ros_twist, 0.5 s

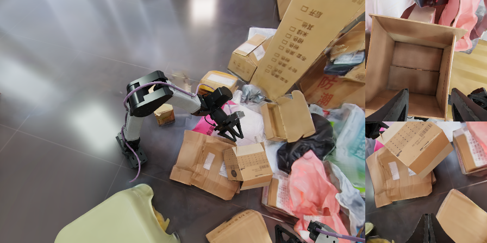R 251 -213 292, 36 49 -79, 39 -85 -35, 0. L 395 62 149, 13 -96 -24, 25 -20 95, 41. Camera 76 -18 810, 23 36 -90, 84 -54 0

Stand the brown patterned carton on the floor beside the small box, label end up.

right_twist: {linear: {x: 0.000, y: 0.000, z: 0.000}, angular: {x: 0.00, y: 0.00, z: 0.00}}
right_gripper: {position: 0.000}
left_twist: {linear: {x: 0.012, y: -0.023, z: 0.000}, angular: {x: -0.06, y: -0.06, z: -0.06}}
left_gripper: {position: 0.040}
